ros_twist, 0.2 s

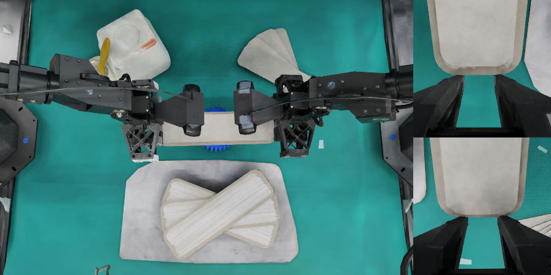R 22 -145 77, 0 11 -99, 100 3 1, 25. L 12 112 75, -1 -12 -99, -100 -3 1, 25. Camera -153 3 811, 20 0 -98, 1 -100 0

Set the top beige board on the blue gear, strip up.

right_twist: {linear: {x: 0.023, y: -0.001, z: -0.040}, angular: {x: 0.00, y: 0.00, z: 0.05}}
right_gripper: {position: 0.024}
left_twist: {linear: {x: 0.015, y: 0.004, z: -0.035}, angular: {x: 0.01, y: 0.00, z: 0.03}}
left_gripper: {position: 0.024}
